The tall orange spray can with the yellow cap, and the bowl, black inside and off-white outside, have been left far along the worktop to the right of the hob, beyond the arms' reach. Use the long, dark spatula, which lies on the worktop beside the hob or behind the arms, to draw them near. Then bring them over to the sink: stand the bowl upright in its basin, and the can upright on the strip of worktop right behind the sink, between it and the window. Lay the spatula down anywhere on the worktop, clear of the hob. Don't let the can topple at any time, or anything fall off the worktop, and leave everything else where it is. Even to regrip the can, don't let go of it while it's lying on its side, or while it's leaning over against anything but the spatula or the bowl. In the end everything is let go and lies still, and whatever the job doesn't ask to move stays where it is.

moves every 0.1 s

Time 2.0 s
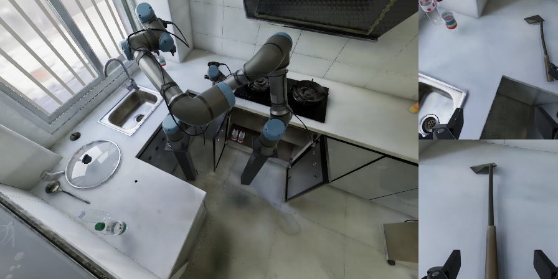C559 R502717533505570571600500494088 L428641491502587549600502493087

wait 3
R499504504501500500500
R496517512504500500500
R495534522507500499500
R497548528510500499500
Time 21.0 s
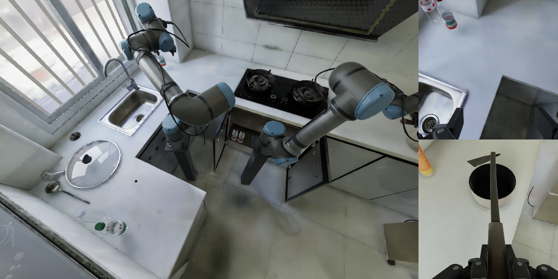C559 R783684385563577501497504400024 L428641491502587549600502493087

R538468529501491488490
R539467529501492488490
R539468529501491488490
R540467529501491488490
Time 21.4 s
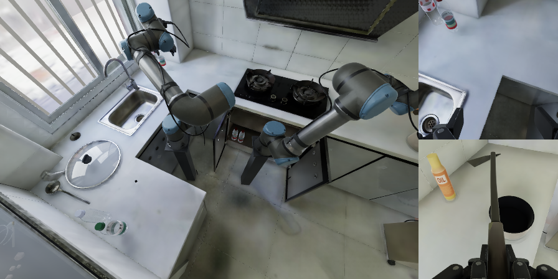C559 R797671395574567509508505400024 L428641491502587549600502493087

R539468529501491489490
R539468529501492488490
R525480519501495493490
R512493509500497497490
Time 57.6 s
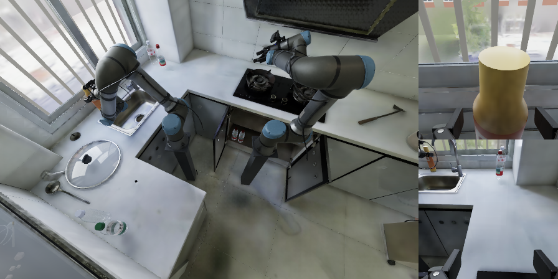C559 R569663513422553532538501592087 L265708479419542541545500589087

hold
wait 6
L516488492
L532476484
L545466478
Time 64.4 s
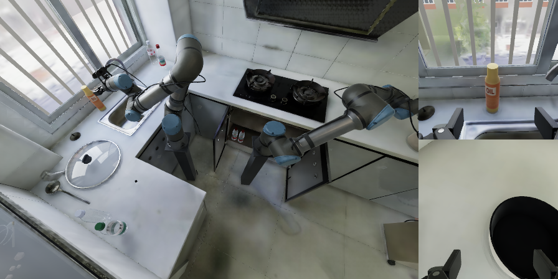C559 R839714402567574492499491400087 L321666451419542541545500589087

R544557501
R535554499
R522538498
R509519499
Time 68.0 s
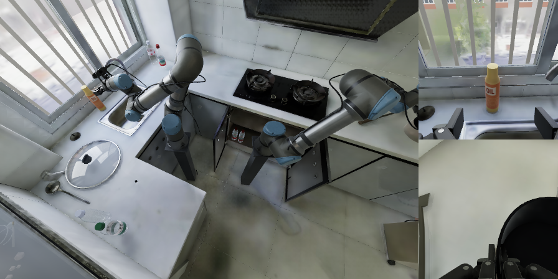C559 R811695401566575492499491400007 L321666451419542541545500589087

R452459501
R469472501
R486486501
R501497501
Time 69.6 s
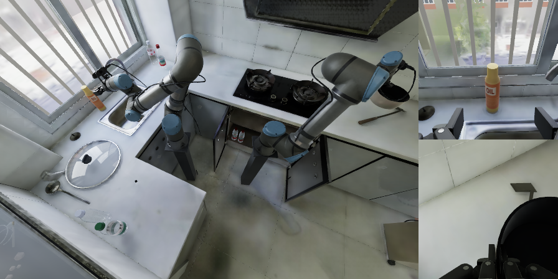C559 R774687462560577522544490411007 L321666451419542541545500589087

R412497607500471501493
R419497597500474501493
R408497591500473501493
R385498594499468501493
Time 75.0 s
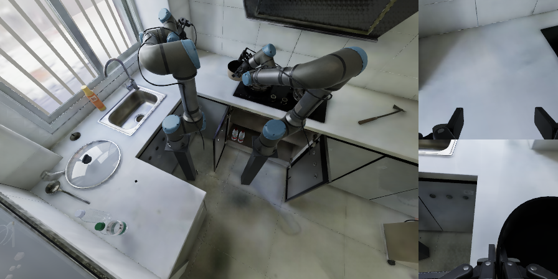C559 R536690504442574533542492591007 L460666558539581544576499435087

L601502487495525502500
L635501477493533502500
L620501470494530502500
L605501466494527502500
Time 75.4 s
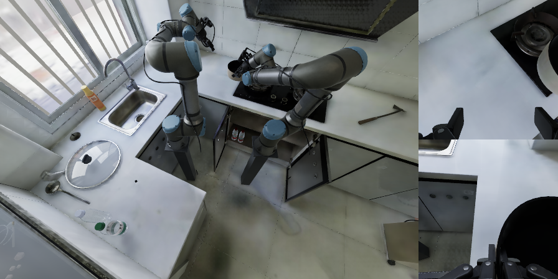C559 R536690504442574533542492591007 L502666549549585522548495412087

L589501466495523502500
L570501468496518502500
L550501475497513501500
L530501484499508500500
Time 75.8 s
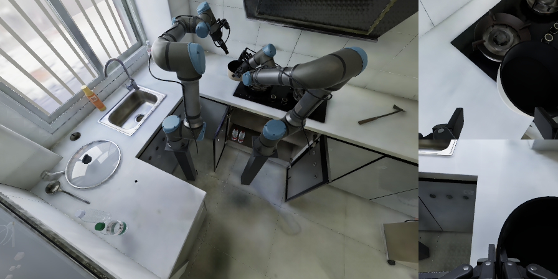C559 R536690504442574533542492591007 L525666539550586507528491404087

L513501493499504500500
L504500498
hold
hold
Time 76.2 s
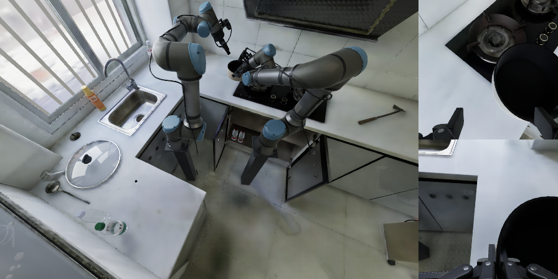C559 R536690504442574533542492591007 L527666537550586505526491404087

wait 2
L511515504
L534547509
L556577509
L553574504
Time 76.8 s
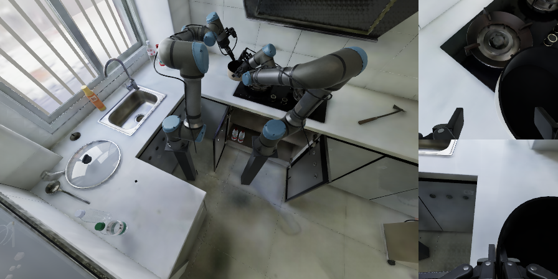C559 R536690504442574533542492591007 L540683540550586506526491404087

L529541500
L507512499
hold
hold
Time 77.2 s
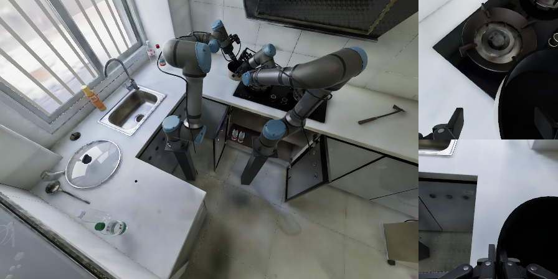C559 R536690504442574533542492591007 L545690540550586505526491404087

hold
L499499500500500500460
L500499500500500500460
L500500500500500500460
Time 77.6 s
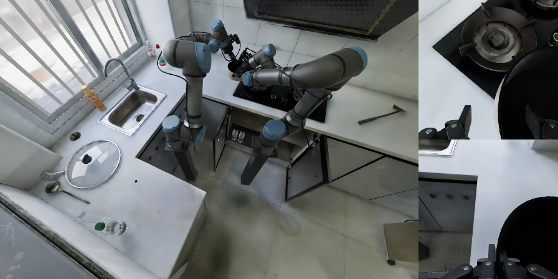C559 R536690504442574533542492591007 L545690540550586505526491404062

L500499500501500500460
L500499500501500500460
L500500500500500500460
L501500500500500500464
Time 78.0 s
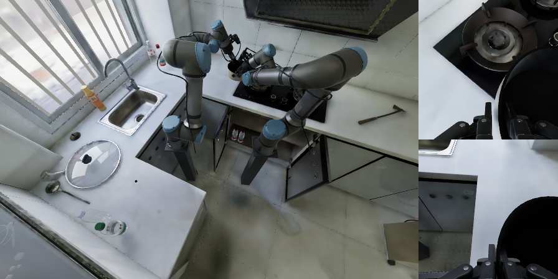C559 R536690504442574533541492591007 L544690540550586506526491404015

L501500500500500500480
L501500500500500500490
L501500500500500500490
L501500500500500500490
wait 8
R500500500500500500533
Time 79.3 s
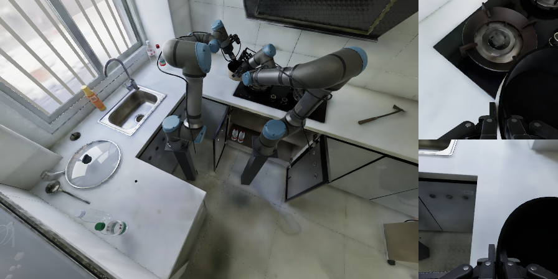C559 R536690504442574533542492591007 L545690540550587506526491404010

R500500500500500500533
R500500500500500500532
R500500500500500500520 L499500500500500500493
R500500500500500500508 L499500500500500500493
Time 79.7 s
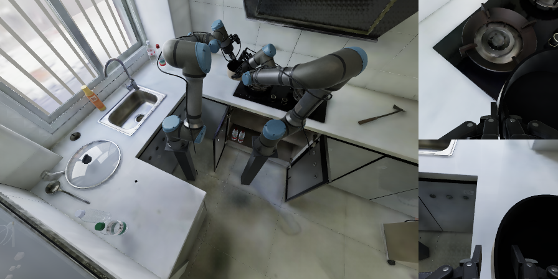C559 R536690504442574533542492591040 L545690540550586506526491404007

L499500500500500500493
hold
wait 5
R514483492500500500516
R527466484500500500516
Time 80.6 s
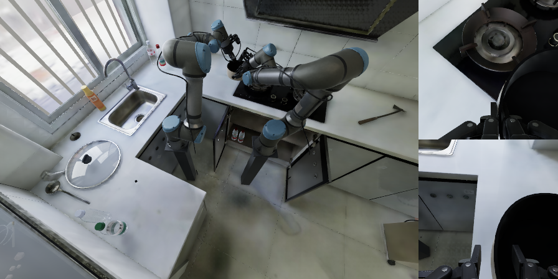C559 R539687502442575533542492591048 L545690540550586506526491404007

R538450478501500501530
R537451478501500501517
R538451479500500500530
R537451479500500500517
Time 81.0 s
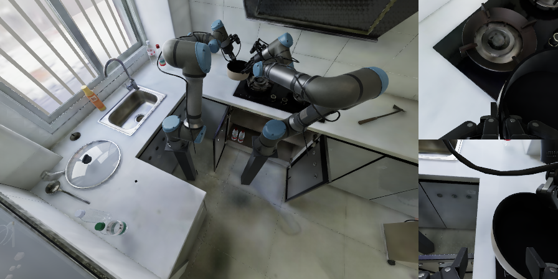C559 R552670494442574533542492591079 L545690540550586506526491404007

R524468487500500500514
R510486494
hold
hold
L495500503500499500493
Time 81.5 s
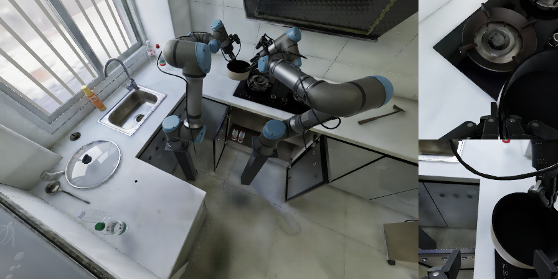C559 R557664492442574534542492591087 L545690540550586506526491404007

L482502510500495500493
L462503519500490500493
L440505528500485500493
L418507534500481501493
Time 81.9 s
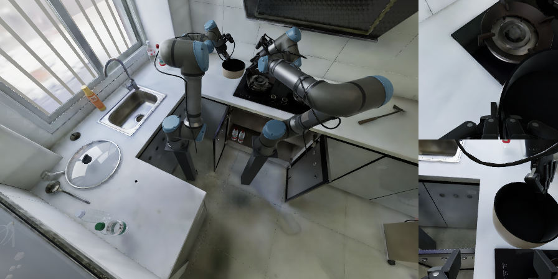C559 R556664492442574534542491591087 L530691547549586512538491408007

L398509536500477501493
L381510534500473501493
L366511528500469501493
L354513519499466501493
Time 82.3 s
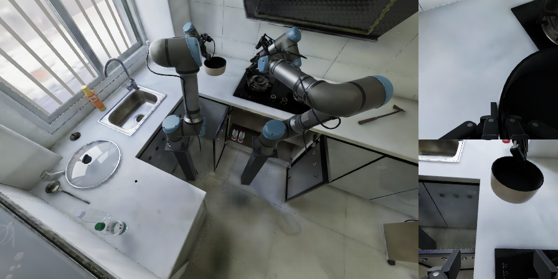C559 R556664492442574534542491591087 L486695559541587527567492427007

L343514507499463501493
L398509500500476500493
L395510490500475500493
L382511478500471500493
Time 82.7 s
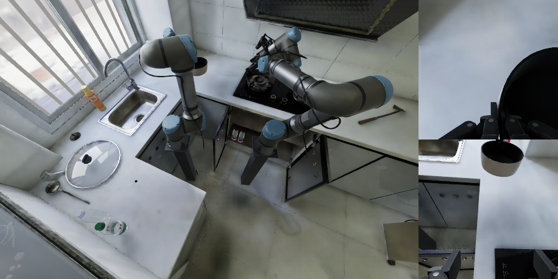C559 R556664492442574534542491591087 L443699558529587539589491455007

L393510479500473500493
L398510469500473500493
L390512455500470500493
L401511458500473500493
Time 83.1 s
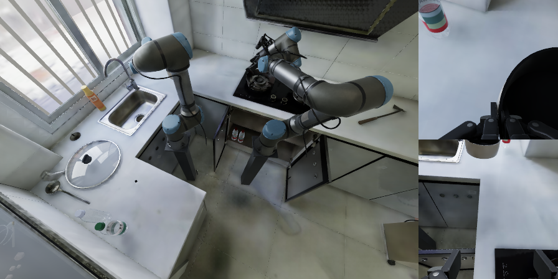C559 R556664492442574534542491591087 L401704545512588547599491491007

L410510450500473501493
L407512437500469500493
L416511442500473500493
L428510438501474500493
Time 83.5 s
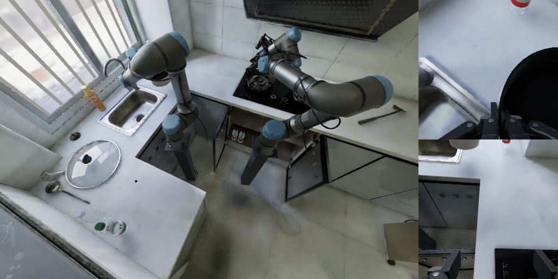C559 R556664492442574534542491591087 L371707526496588548597491524007

L430512428501472501493
L410516397501461501493
L427515399501463500493
L442513403501466500493
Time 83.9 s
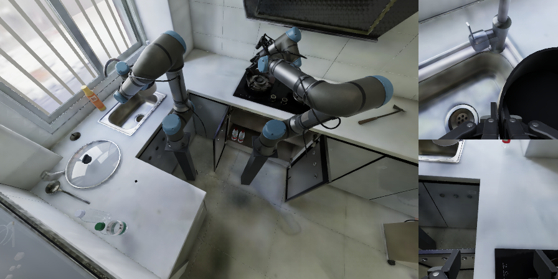C559 R556664492442574534542492591087 L344713493476587543578491562007

L455512410500469500493
L467511419500473501493
L476510430501477501493
L484508444501481501493
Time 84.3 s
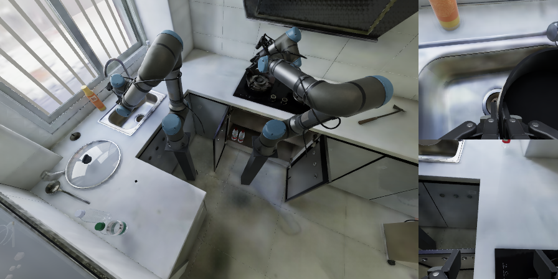C559 R556664492442574534542492591087 L332717464462586533554491584007

L490505460501486500493
L495503476500492500493
L497501489500497500493
L499500497
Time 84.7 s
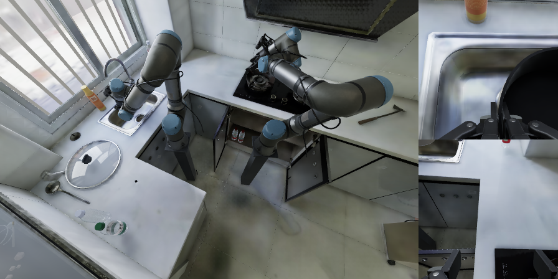C559 R556664492442574534542492591087 L330718456459586529545491589007

hold
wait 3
L498504501
L494513502
L489526504
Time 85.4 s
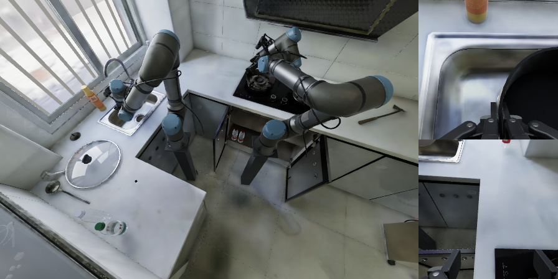C559 R556664492442574534542492591087 L329720456459586529545491589007

L486540506
L486551507
L488559508
L493563507
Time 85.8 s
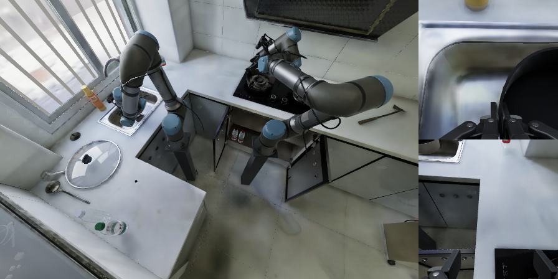C559 R556664492442574534542492591087 L324738459459586529545491589007

L499563507
L504559506
L507551505
L507540504
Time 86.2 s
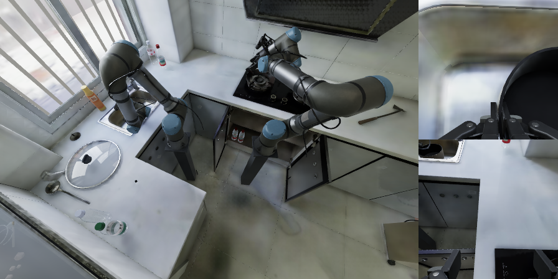C559 R556664492442574534542492591087 L325758461459586529545491589007

L506526502
L503512501
L501503500
hold
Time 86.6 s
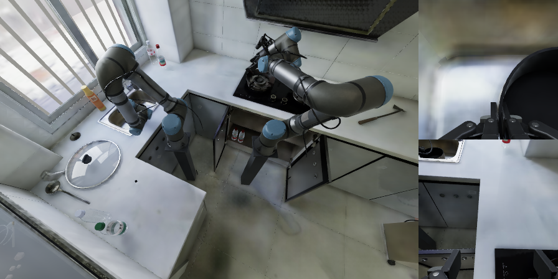C559 R556664492442574534542492591087 L326762461459586529545491589007

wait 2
L501502500
L500502500
L500503500
L500503500
L499503500
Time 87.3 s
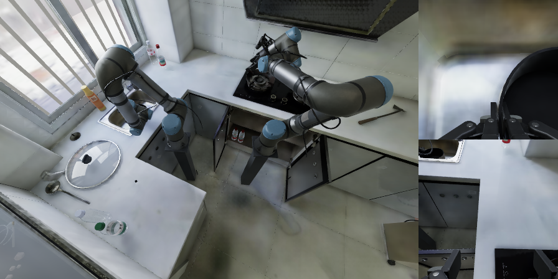C559 R556664492442574534542492591087 L326763461459586529545491589007

L499503501
L499502501
L499502500
L499502500
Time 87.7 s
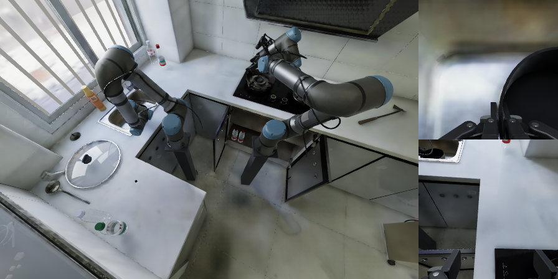C559 R556664492442574534542492591087 L326764461459586529545491589007

L499503500
L499503500
L499503500
L499502500
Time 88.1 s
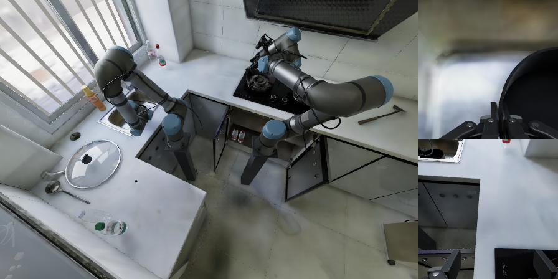C559 R556664492442574534542492591087 L326765461459586529545491589007

hold
L499502500
L499502500
L499503500
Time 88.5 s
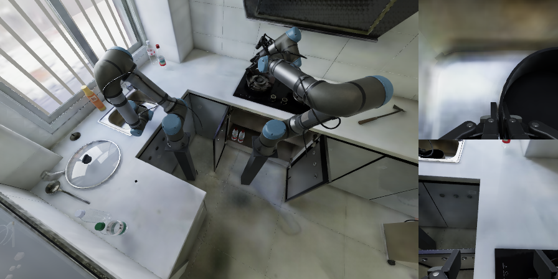C559 R556664492442574534542492591087 L326766461459586529545491589007

L499502500
L499503500
L499503500
L499502500
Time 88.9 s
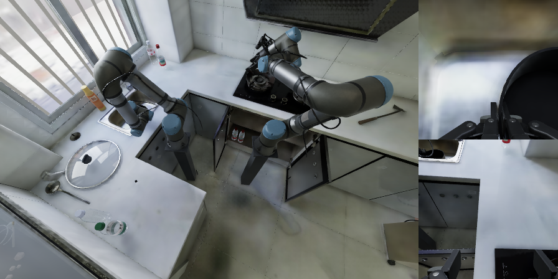C559 R556664492442574534542492591087 L326767461459586529545491589007

L500500500
L500500500
hold
hold
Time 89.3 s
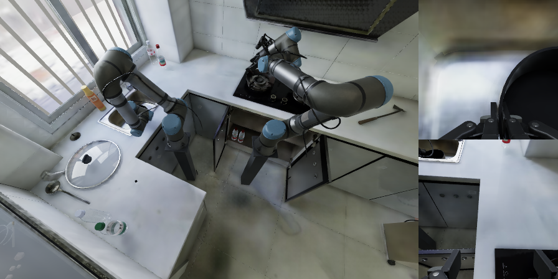C559 R556664492442574534542492591087 L326767461459586529545491589007

L500500500500500500533
L500500500500500500533
L500500500500500500533
L500500500500500500521
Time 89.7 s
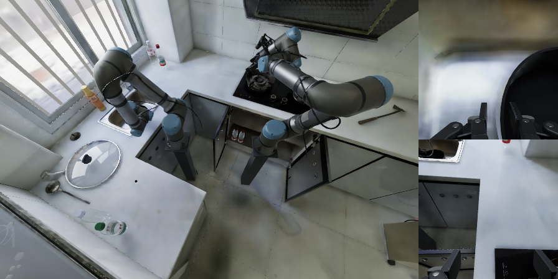C559 R556664492442574534542492591087 L326767461459586529545491589035

L500500500500500500509
hold
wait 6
L505477497500500500509
L510454495500500500509
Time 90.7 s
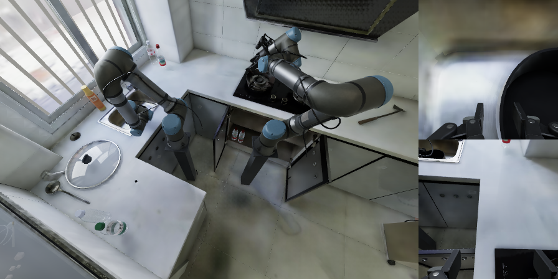C559 R556664492442574534542492591087 L327763461459586529545491589044

L515435493500500501519
L515436493500500501510
L515436492500500500519
L515436492500500500510
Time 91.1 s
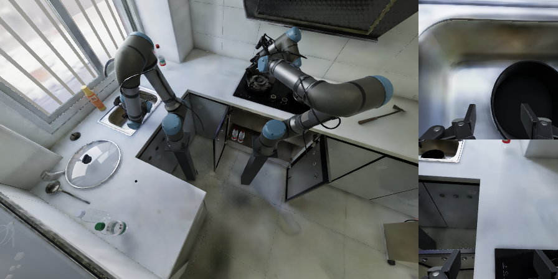C559 R556664492442574534542492591087 L332740458459586529545491589063

L515436493500500500518
L516436493500500500510
L515436493500500500519
L514435492500500501510
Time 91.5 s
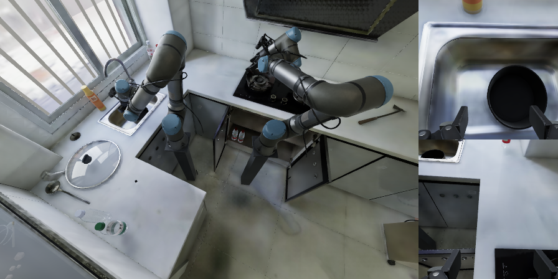C559 R556664492442574534542492591087 L338717456459587529545491589082

L508459495500500501509
L503481498
hold
hold
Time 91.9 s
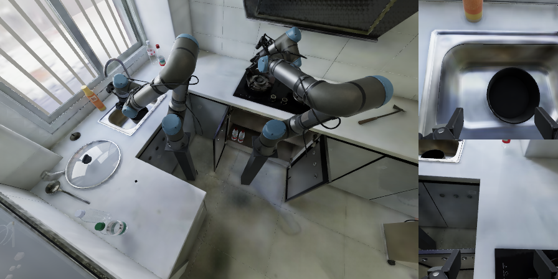C559 R556664492442574534542492591087 L339710455459586529545492589087

hold
hold
hold
hold
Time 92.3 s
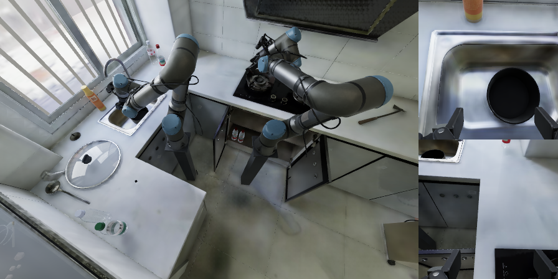C559 R556664492442574534542492591087 L339709455459586529545492589087

hold
hold
hold
hold
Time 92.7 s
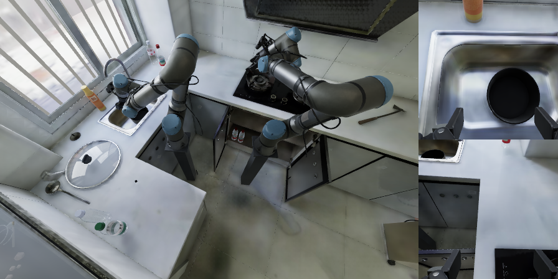C559 R556664492442574534542492591087 L339709455459586529545492589087

hold
hold
hold
hold
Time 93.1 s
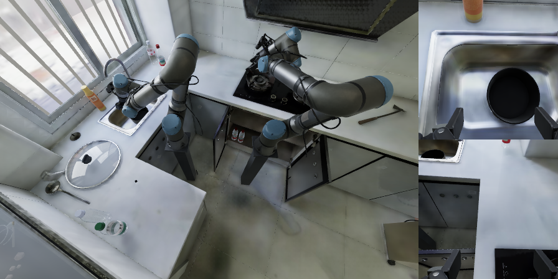C559 R556664492442574534542492591087 L339709455459586529545492589087

done
